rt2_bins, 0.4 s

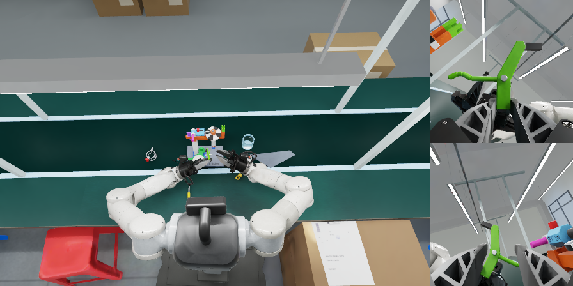R 421 -47 288, 23 84 49, 95 -9 -29, 33. L 400 -2 268, 18 -88 43, -74 17 66, 13. Camera -152 -30 1395, 50 0 -86, -2 -100 -1

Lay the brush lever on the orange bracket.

0 166 91 132 86 109 114 55 117 134 156 156 82 109 255
